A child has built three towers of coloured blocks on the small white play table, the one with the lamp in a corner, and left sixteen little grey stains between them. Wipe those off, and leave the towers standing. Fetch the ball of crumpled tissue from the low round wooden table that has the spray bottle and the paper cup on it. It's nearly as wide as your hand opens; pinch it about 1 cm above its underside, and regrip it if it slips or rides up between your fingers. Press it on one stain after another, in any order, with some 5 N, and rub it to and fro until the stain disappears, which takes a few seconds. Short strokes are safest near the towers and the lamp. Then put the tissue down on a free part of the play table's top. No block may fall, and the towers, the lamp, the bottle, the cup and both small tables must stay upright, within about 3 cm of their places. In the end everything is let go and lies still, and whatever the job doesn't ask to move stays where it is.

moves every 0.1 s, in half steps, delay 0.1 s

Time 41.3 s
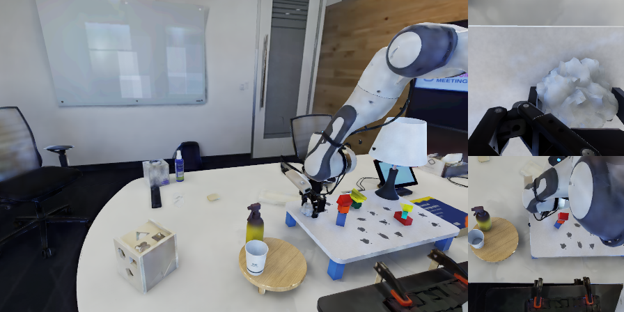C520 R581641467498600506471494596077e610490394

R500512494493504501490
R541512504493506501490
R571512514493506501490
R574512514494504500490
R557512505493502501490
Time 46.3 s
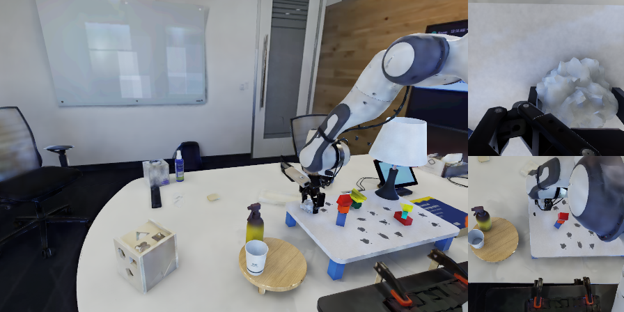C520 R582642473501600498471502596077e611494396

R511512489492506500490
R551512500492506500490
R581512510492506500490
R582512508492504500490
R564512501492504500490
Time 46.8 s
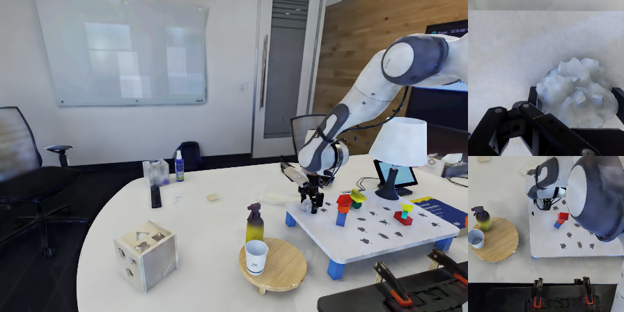C520 R585642474501600498472502596077e610494396

R537512491492502500490
R486512475492502500490
R448512465492500500490
R419512457492500500490
R416510457492502500490
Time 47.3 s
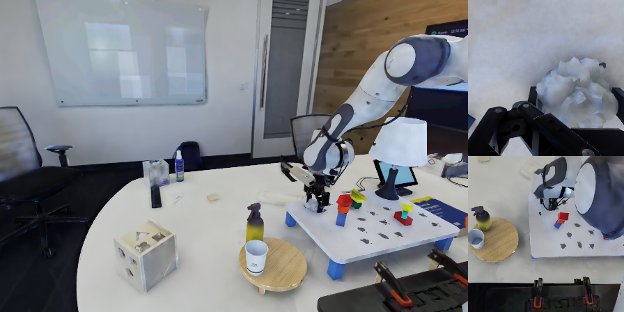C520 R589642476501600498472502596077e613494397

R435510461492504500490
R463510469492504500490
R514512486492506500490
R552510498492506500490
R582510508492506500490
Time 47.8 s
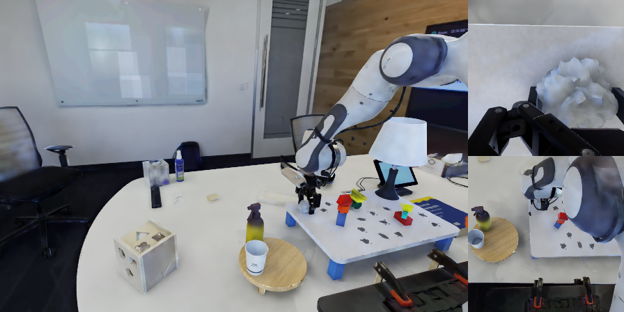C520 R581642473501600498471502596077e609494396

R583510507492504500490
R565510500492504500490
R537510489492502500490
R486508475492502500490
R448508462492502500490
